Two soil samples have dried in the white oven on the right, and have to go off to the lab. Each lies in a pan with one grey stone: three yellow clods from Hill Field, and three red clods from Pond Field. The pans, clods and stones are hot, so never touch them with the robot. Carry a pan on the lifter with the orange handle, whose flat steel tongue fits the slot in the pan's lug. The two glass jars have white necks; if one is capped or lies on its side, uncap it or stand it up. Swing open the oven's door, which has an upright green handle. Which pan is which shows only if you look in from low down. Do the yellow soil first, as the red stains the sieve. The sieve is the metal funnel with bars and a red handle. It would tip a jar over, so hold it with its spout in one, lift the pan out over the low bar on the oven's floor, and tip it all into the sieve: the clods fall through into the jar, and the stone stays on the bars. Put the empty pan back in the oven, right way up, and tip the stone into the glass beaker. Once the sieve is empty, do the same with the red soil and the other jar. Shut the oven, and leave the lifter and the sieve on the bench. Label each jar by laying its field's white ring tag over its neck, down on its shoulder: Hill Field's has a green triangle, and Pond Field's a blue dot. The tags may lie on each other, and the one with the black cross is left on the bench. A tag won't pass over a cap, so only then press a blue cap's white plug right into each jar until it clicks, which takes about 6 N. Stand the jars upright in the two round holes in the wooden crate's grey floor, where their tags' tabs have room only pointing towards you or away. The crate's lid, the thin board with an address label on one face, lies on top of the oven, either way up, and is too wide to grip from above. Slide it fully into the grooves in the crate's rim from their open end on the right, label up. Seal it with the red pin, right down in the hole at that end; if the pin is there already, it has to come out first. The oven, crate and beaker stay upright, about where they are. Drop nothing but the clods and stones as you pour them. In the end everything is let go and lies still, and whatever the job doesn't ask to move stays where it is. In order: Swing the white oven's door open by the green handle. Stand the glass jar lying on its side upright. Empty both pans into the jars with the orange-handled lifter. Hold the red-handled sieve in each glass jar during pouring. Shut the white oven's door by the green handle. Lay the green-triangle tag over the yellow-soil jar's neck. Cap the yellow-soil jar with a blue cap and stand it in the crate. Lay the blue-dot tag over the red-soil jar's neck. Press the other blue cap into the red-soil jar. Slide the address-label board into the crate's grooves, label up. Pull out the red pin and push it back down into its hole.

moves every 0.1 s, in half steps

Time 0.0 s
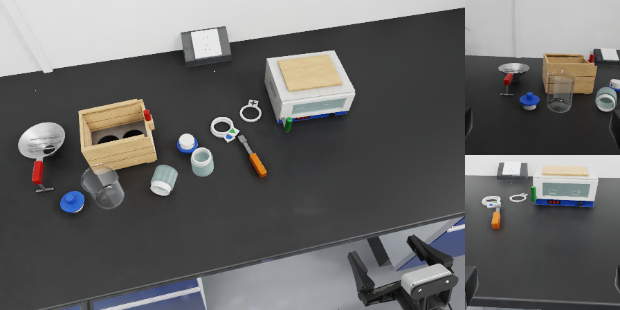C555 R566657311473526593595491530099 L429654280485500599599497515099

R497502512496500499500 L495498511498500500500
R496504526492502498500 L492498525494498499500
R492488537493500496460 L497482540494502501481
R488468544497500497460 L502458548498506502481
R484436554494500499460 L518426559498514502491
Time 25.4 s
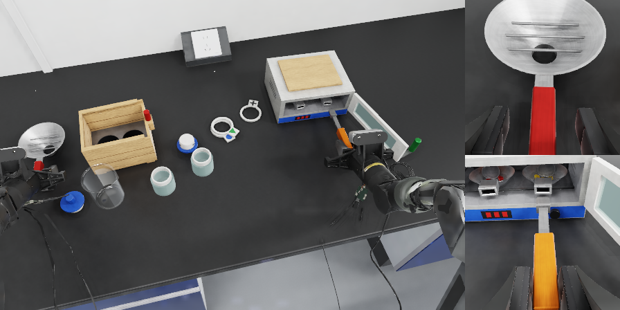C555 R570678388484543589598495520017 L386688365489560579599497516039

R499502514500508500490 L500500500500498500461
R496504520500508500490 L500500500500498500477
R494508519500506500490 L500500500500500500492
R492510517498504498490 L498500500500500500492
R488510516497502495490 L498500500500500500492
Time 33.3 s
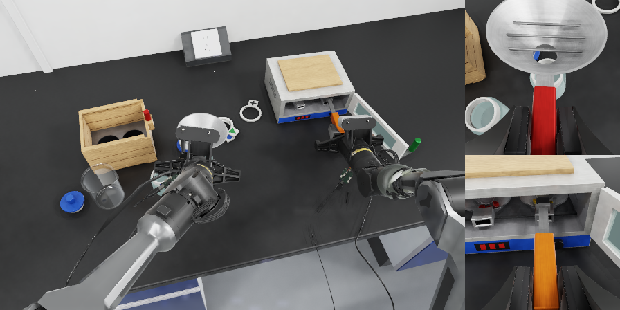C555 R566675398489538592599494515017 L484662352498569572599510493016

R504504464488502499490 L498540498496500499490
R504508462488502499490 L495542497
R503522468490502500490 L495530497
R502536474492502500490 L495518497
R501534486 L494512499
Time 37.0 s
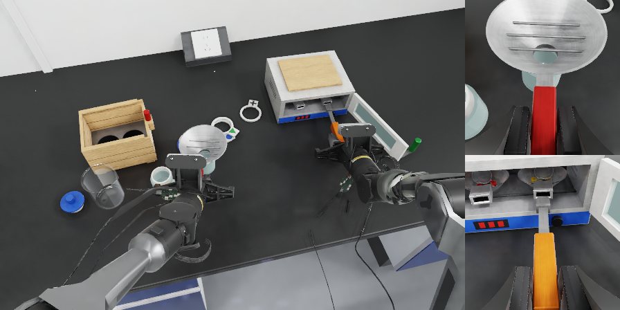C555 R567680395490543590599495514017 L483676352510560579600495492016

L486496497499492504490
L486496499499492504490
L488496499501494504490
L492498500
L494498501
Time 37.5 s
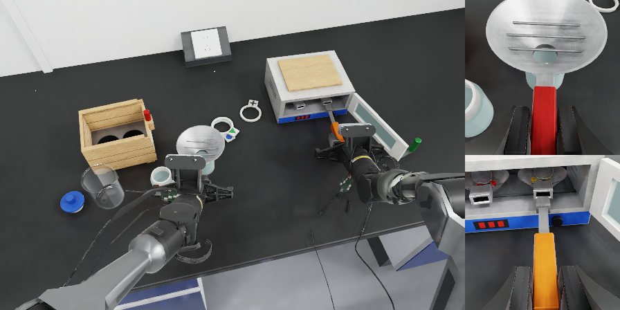C555 R567680395490543590599495514017 L482676351507560579600497494016

L496498501
L496498501
hold
hold
hold
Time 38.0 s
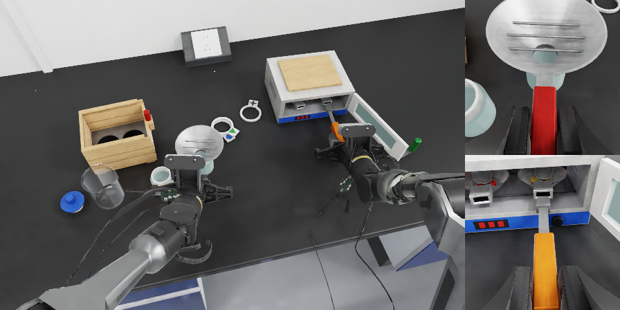C555 R567680395490543590599495514017 L482675351506560580600497495016

hold
R502498502
R503496503
R503498503
hold
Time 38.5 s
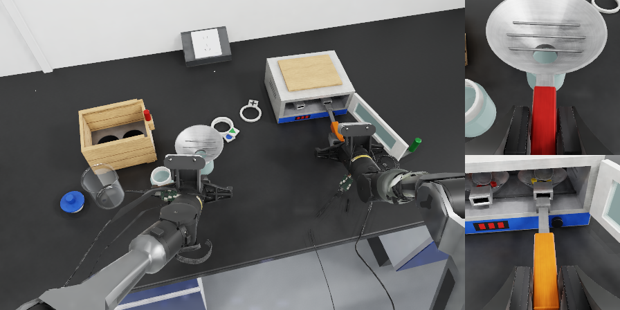C555 R567680395490543590599495514017 L481675351506560580600497495016

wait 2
R500500502
R497500505
R496500507
R498502510
R498504510
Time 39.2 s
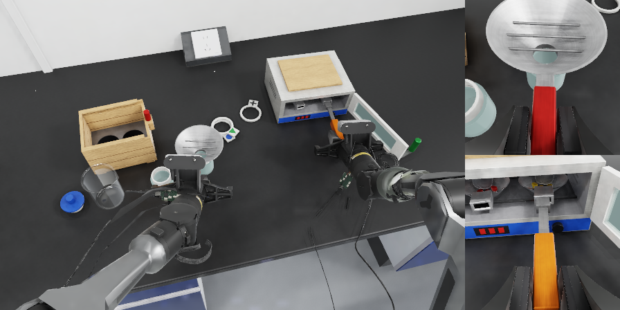C555 R566679397490543590599494514017 L481675351506560580600497495016

R495506511
R497504514
R497504516
R497502516
R497502516
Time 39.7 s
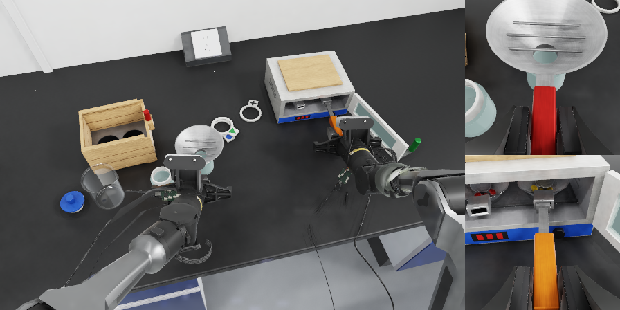C555 R566679399490543590599494514017 L481675351506560580600497495016

R497504512
R496504507
R498498502504500501490
R498490500506500501490
R498484500508500502490
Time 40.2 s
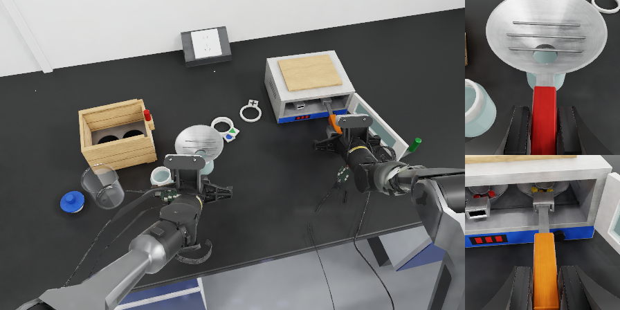C555 R566679401490543590599494514017 L481675351506560580600497495016

R498480498510500502490
R498482498508500500490
R499480496508500500490
R499480494510500500490
R499482496508500502490
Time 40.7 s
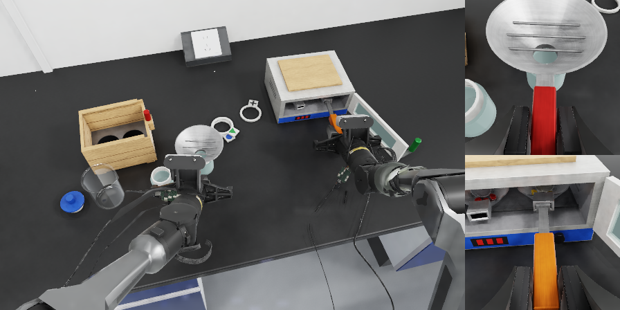C555 R566678400490542590599494514017 L481675351506560580600497495016

R498482498508500502490
R498482500508500502490
R498482500508500502490
R498482500508500502490
R498484500506500501490
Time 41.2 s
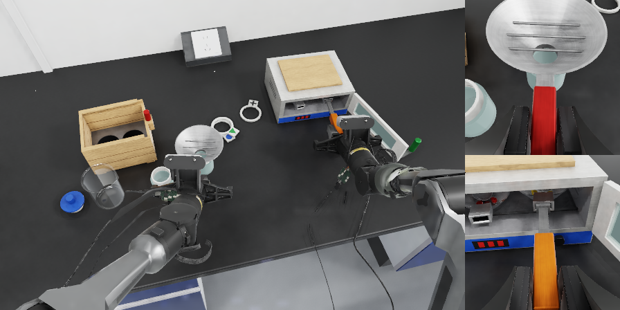C555 R566677400489539591599494514017 L481675351506560580600497495016

R498490500
R498496500
hold
hold
hold
R502500480
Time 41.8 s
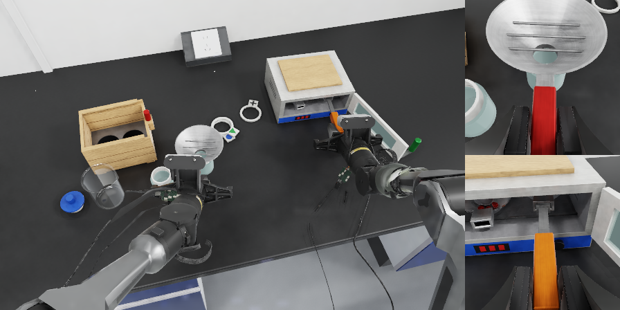C555 R566676400489538592599494514017 L481675351506560580600497495016

R504500462
R507500440
R507500430
R509502420
R508504416
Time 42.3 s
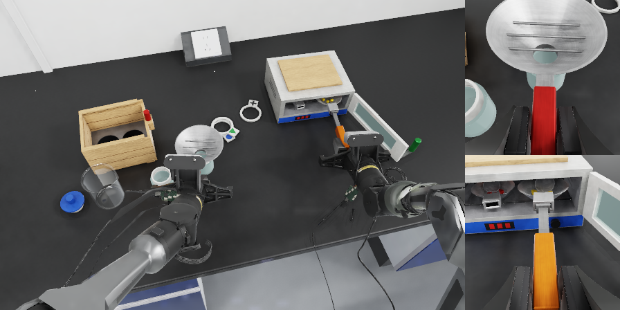C555 R568675386489538592599494514017 L481675351506560580600497495016

R509506412
R510510410
R489504410496496499490
R470496412494492499490
R445484416494488499490
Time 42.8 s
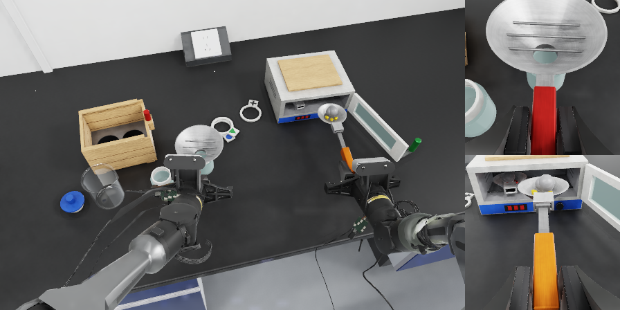C555 R565671367487536592599495516017 L481675351506560580600497495016

R431480421494484499490
R424482426492482498490
R422488428489480495490
R414490436489480495490
R406490444489478494490
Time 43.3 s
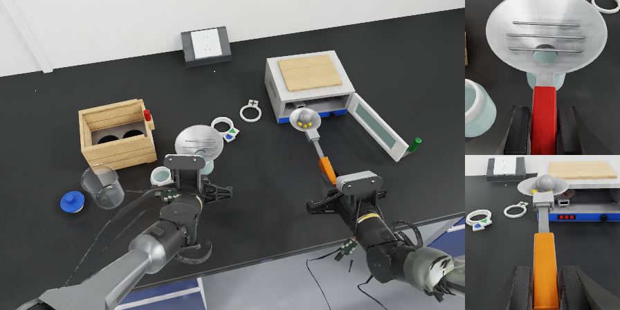C555 R548659351473533591595496530017 L481675351506560580600497495016

R398496459489476494490
R392498470490474492490
R383504491490474492490
R378512504490472490490
R378520516492472488490
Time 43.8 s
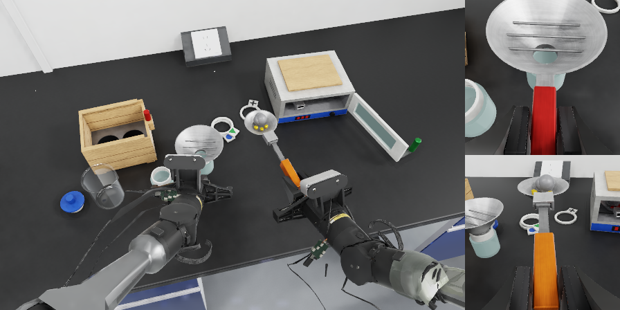C555 R526653347459533585590497544017 L481675351506560580600497495016

R381528521493470486490
R405528520494476489490
R426524519496482491490
R455526511495488493490
R472528506493492492490
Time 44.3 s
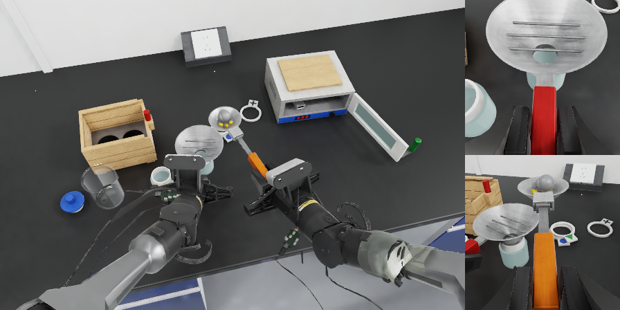C555 R512653350451534580584495554017 L481675351506560580600497495016

R483530502493494492490
R485530501493494492490
R485528501493494492490
R485528501494494490490
R490524500495496493490
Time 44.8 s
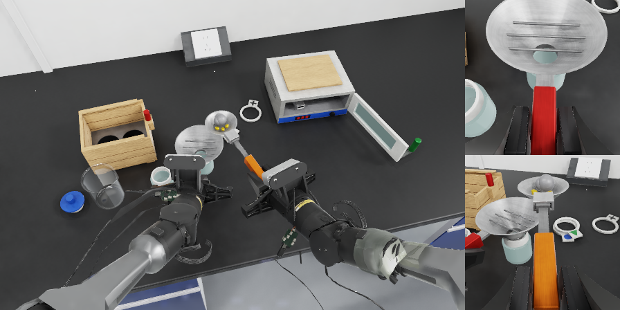C555 R510655350450537578583495555017 L481675351506560580600497495016

R494514499
R498504502
hold
hold
hold
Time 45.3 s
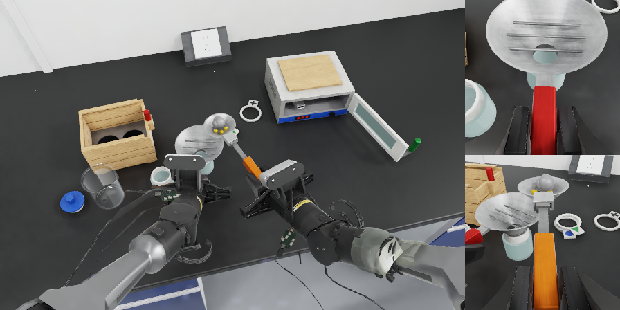C555 R510657350450538578583495556017 L481675351506560580600497495016

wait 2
R503500503505500489490
R509502506509500477490
R510502508516498467490
R510502508516498463490
R510498508519498461490
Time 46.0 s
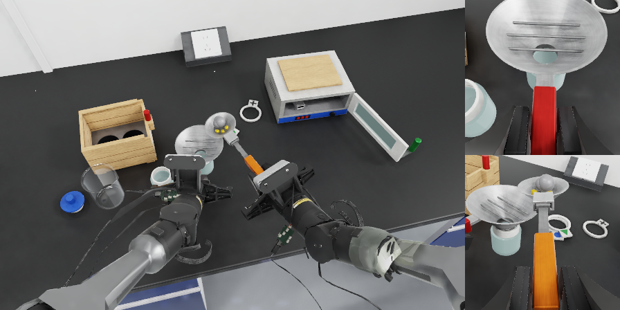C555 R511657351455539580579475556017 L481675351506560580600497495016

R510496510521498460490
R508496508521496460490
R508494508521496460490
R507490508523496462490
R505490507523496462490
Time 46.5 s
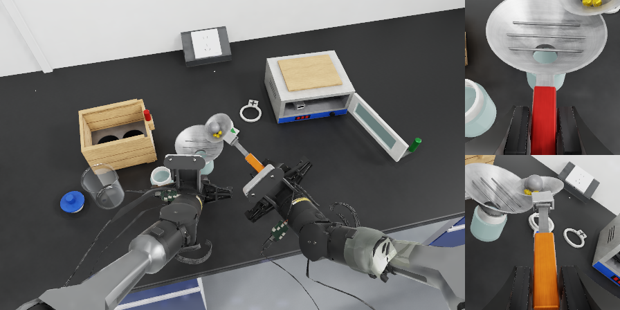C555 R511659352462539584564446554017 L481675351506560580600497495016

R505488507523494462490
R505488507523494462490
R503488507523492462490
R501488504523492462490
R501486504525492462490
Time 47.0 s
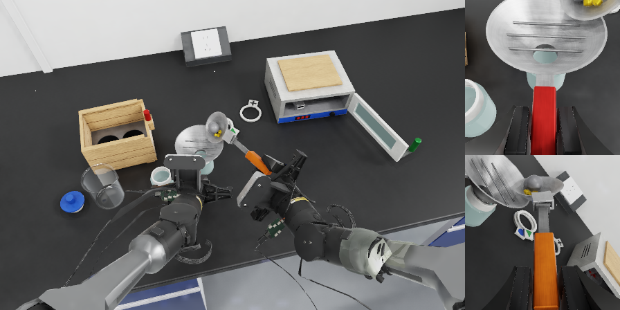C555 R512658353467536587542423547017 L481675351506560580600497495016

R499484504525492462490
R497480503527490463490
R494478501527488461490
R494482499527488463490
R494486499527486461490
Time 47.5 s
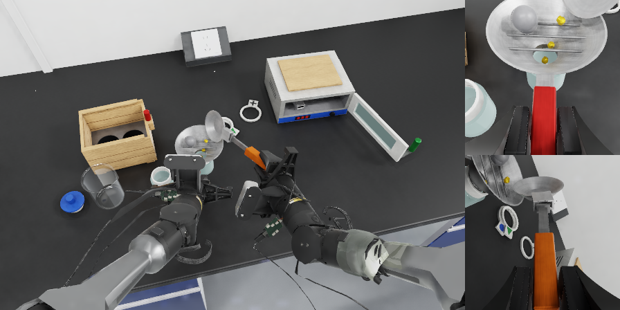C555 R512657354469529591516408535017 L481675351506560580600497495016

R496486501527486463490
R498488502527488463490
R497492497521488470490
R497498497518490475490
R499502496510492484490
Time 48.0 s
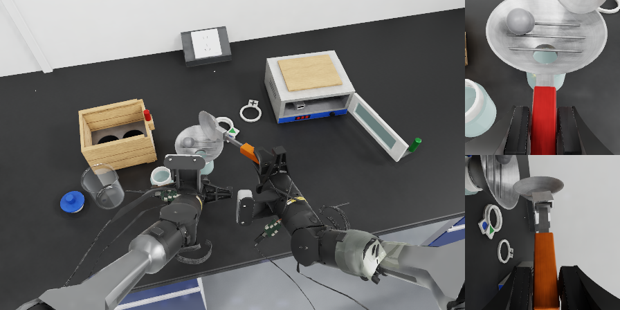C555 R511655354466522591494402521017 L481675351506560580600497495016

R503504497506496491490
R507504497
R506504499
R508504500
R508504500
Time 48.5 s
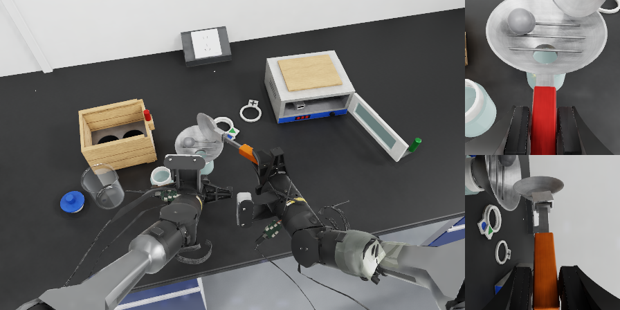C555 R510655354465521591491402520017 L481675351506560580600497495016

R506504499
R504502499
hold
hold
hold
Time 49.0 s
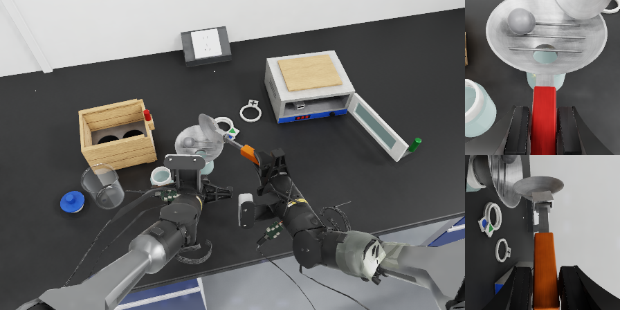C555 R511656354465521591491402519017 L481675351506560580600497495016

hold
R500496498488504516490
R499492496479508530490
R501492494468512544490
R497490493461514555490
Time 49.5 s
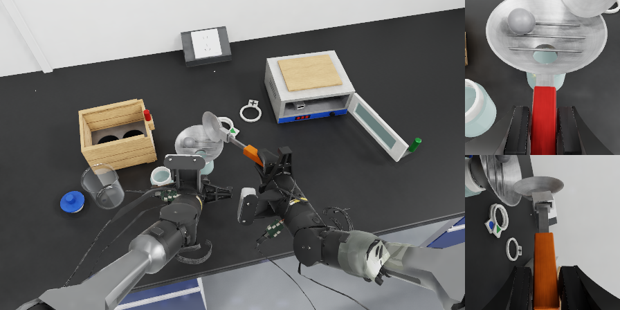C555 R512655353467526591507405530017 L481675351506560580600497495016

R516496491460518559490
R535502489460520559490
R572506487471520555490 L500492502498498498490
R603512486481522551490 L499486506498496498490
R618524485483522548490 L501478506
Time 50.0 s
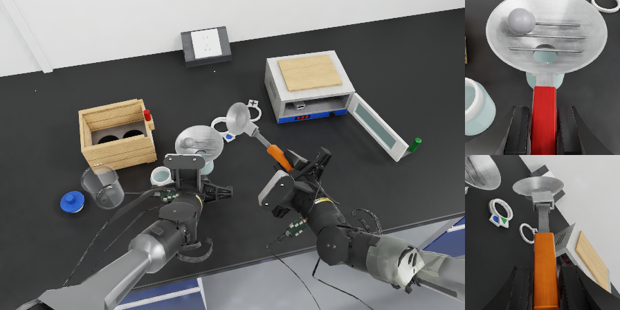C555 R523653352472531591544420541017 L482675351506561579600497495016

R619526487485522548490 L503474507
R615530497485522548490 L501458504
R610536504485524550490 L501446504503498497490
R603550516485526552490 L482444490498486489490
R596562527482528553490 L466448476496476483490
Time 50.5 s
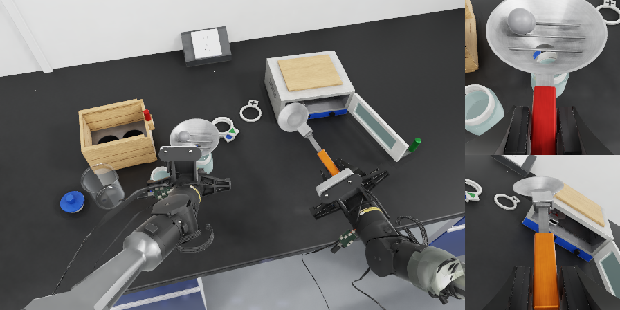C555 R549657353479532592575445536017 L480669351504561579600496499016

R586570546483530558490 L454458465493468478490
R577574558485532560490 L449468464493464476490
R564572561486530554490 L447478464491462474490
R554562563489528549490 L447484464492462472490
R539546554494524538490 L449486464494462472490
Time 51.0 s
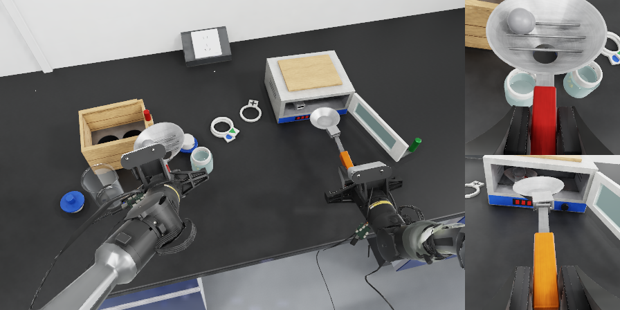C555 R566672365487538592597485520017 L469659342490566575593480530016

R532536542496520528490 L450486465494462472490
R521518527499514516490 L454488467495464474490
R513504515503508507490 L455490470495466474490
R508496510503506503490 L467492481498474481490
R508494510504504501490 L477494491501482486490
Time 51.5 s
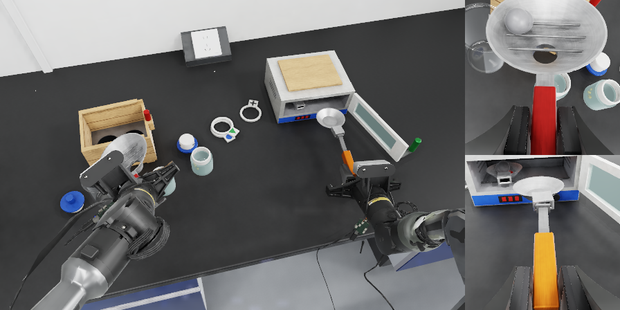C555 R568676368488539591599495515017 L460653334481570569577467554016

R508494508 L491502502502492492490
R508494508 L500508508
R507494508 L506512511
R505496505 L508514512
R505498503 L508514512
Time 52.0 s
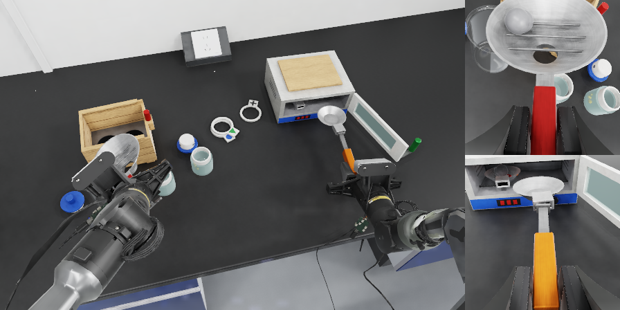C555 R569675369489538592599495514017 L458652334480570569574465557016

L508512510
L508512510
L507510508
L505506505
hold
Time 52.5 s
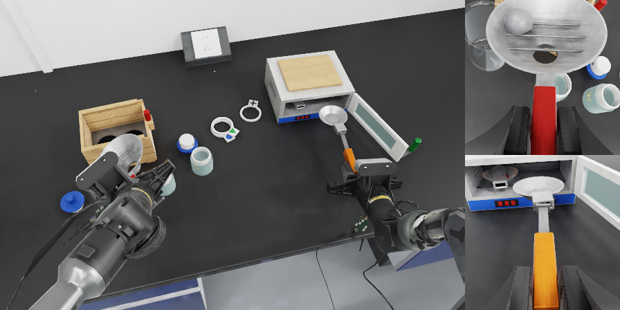C555 R569675370490537592599495513017 L459654335482570569575464556016

hold
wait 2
R500500520496500499490 L495496503503502486490
R499498543492500498490 L493492505504504470490
R499498559490500498490 L487490501505502458490
R498502563488500497490 L486482497507502450490
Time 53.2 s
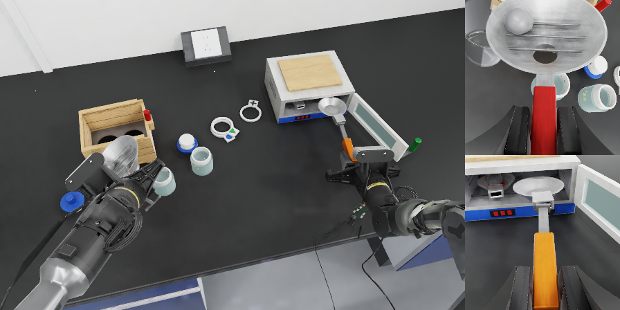C555 R569674378490539592599495513017 L457655335491572569569454556016

R496504563490500498490 L490478498509502449490
R495504562492498498490 L492474500511502449490
R494506564496498499490 L496474501511502451490
R492504566500498500490 L496472501511502451490
R490504563502498500490 L495462505513500450490
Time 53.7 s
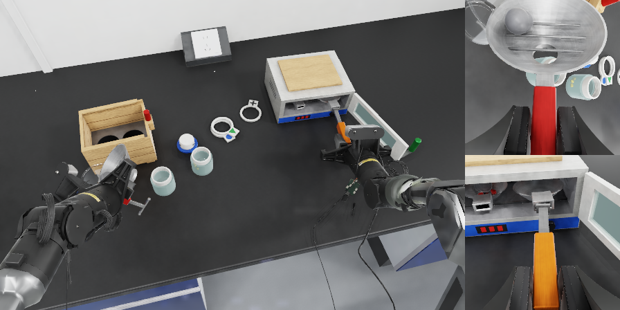C555 R569676392491541591599495513017 L453655333513572568553437557016

R489500561504498501490 L490454508515498448490
R490496545 L486456507512498445490
R492492529 L484458507511498441490
R493494513 L485456505511498441490
R495498505498498500490 L487456505511498439490
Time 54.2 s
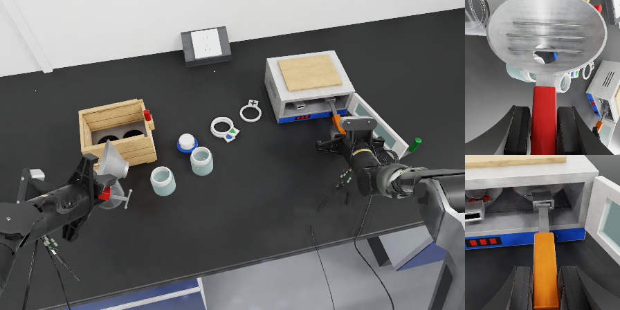C555 R568679400491540591599494513017 L446649333532562571531422554016

R495500503496498499490 L495458505510500445490
R495500505496498499490 L503458503509502451490
R493496503 L516462503509502461490
R494492501 L523466505507502469490
R495492497 L527470506506502473490
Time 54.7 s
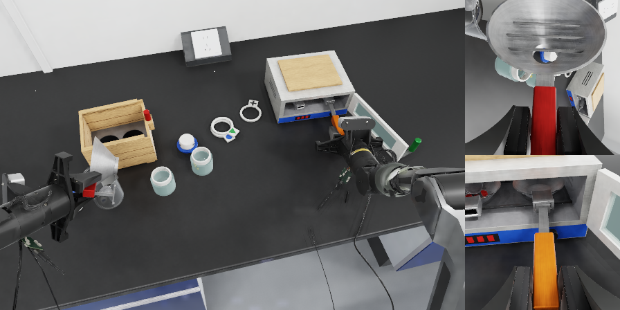C555 R568680401491541591599495513017 L442647333538556573520417553016

R495492497 L530472504506502475490
R495490497 L529472506506502475490
R495490497 L529472506506502475490
R495492497 L525474506505502477490
R495490497 L517478506506500481490
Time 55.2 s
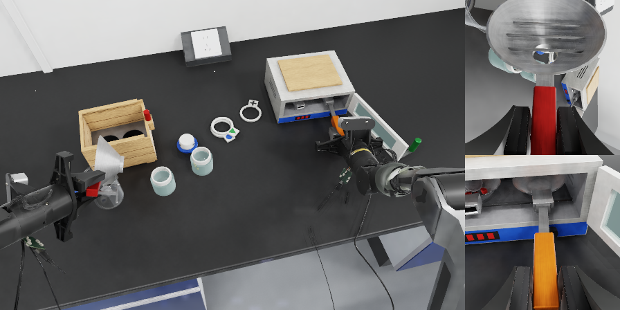C555 R568680400491542590599494513017 L444645333543553573516416552016

R496490499 L511480506505498485490
R498492500 L507486506504496491490
R498496500 L503492503501498494490
hold
hold
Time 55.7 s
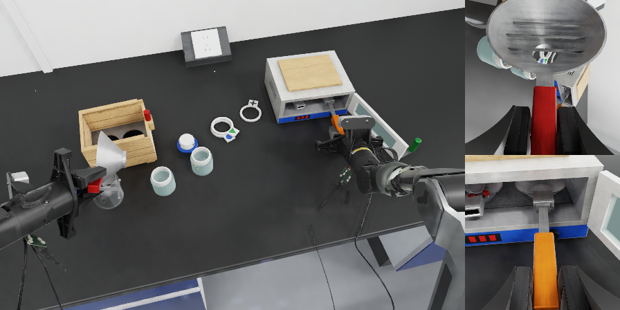C555 R568680400490542590599494513017 L445643334544550574512415551016

hold
hold
R501494484 L512492503500498516490
R503490468504500501490 L522484503502498535490
R504492456 L529476506503498552490
R504498454 L531466509506498559490
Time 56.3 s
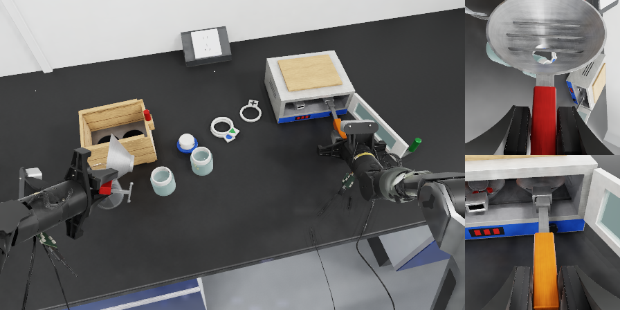C555 R568678395490542590599494513017 L451644333538559571525419554016

R495494448502498500490 L524480511505502562490
R489490440502496500490 L519496514504506564490
R479484430500492500490 L510506521507510569490
R474482425500490500490 L504508529511514572490
R459486436500484500490 L502510535517518573490
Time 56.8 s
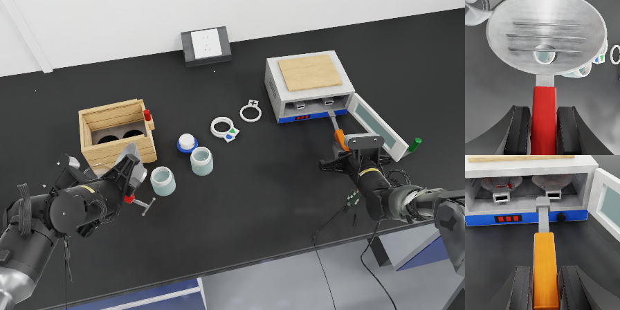C555 R565673382487541590598494517017 L457650330518576562560442555016

R448494450500480500490 L506508538521522574490
R446518496498480500490 L510508537523526575490
R450540534494482499490 L512506539526530575490
R465546550494488499490 L516502540529534574490
R475546550494492501490 L520504539531538572490
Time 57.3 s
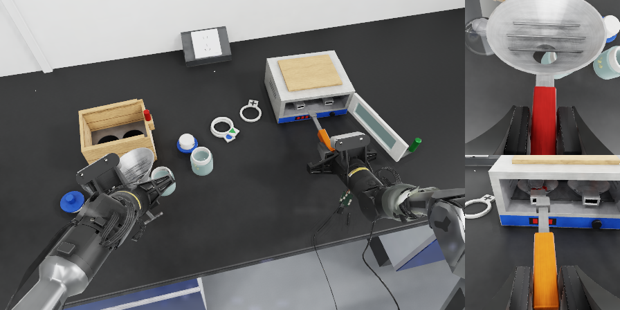C555 R556674384476540588595494529017 L459660331493578562587475542016

R486540528494496501490 L524504538532544570490
R493532513494498501490 L530502539532548568490
R500526502 L535498538532548560490
R500522502 L535494534529548555490
R500520502 L528490531525540544490
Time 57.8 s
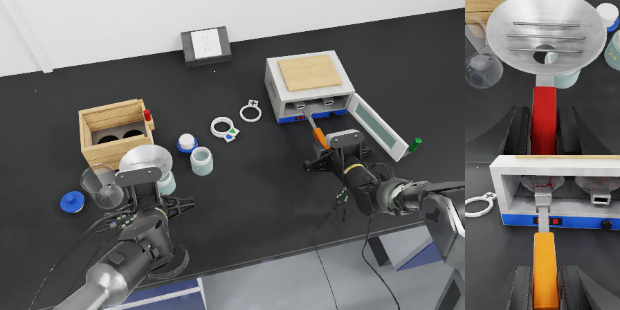C555 R554676386474541587595494531017 L461666333481567571598505521016

R502520502 L521488525521534535490
R502516500 L515482524517526524490
R502510500 L512478521514520519490
R500504500 L510474519513518517490
L509472516513516517490
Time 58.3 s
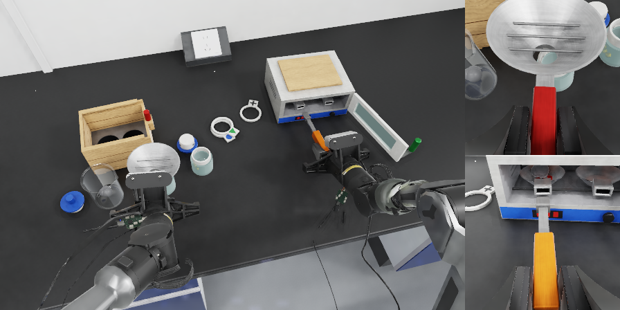C555 R554679386474542587595495531017 L462668335483565574598510515016

L509472516513516517490
L508472518513516517490
L504474517511516515490
L503478515510512512490
L502482511508510510490
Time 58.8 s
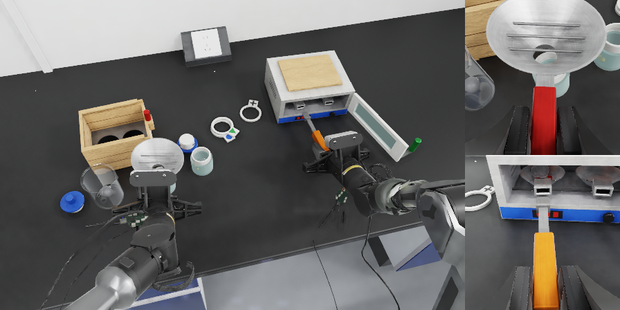C555 R554679386474542587595495531017 L463666336484562577599513510016

L498486508507506508490
L499490504503504505490
L500492502
L498494502
L498494502
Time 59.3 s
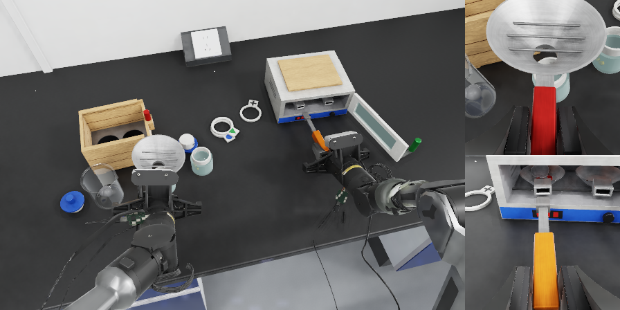C555 R554679386474542587595495531017 L463666337484560578598516508016

L498496500
L498496500
L498496500
hold
hold
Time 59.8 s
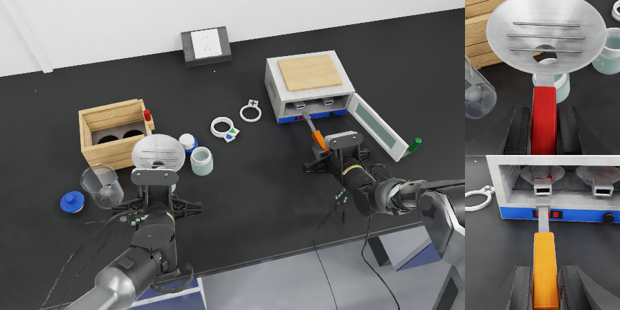C555 R554679386474542587595495531017 L463665337485560579598516507016

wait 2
R498500508 L500512502
R497502514 L498526502
R496504520 L498532502
R496506520 L500538502500500502490
R494506519 L500532502
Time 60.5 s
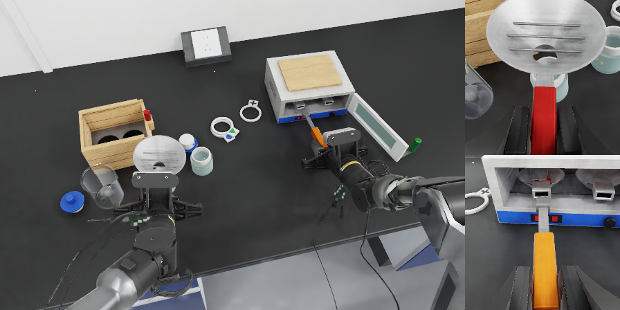C555 R554679389474542587595494531017 L463668337485559580599515507016

R492504519 L498524500
R493502513 L496518499
R496500507 L496516499
L496516499
L496516499
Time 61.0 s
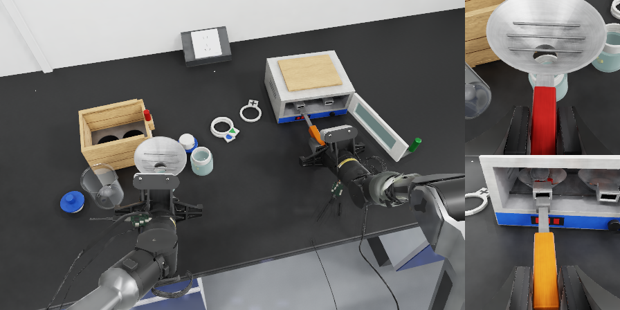C555 R553680391474543587595494531017 L463669337485559580599515507016

L494512499
L496508499
L496504499
hold
hold
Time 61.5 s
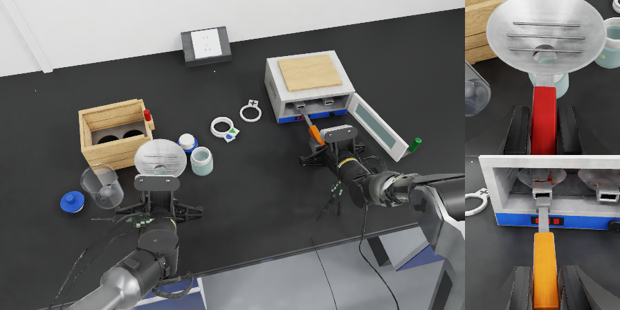C555 R553680391474543587595495531017 L463670337485559579599516507016

hold
R497498503
R497500505
R496500507
R496502507
R496502509
R495502511
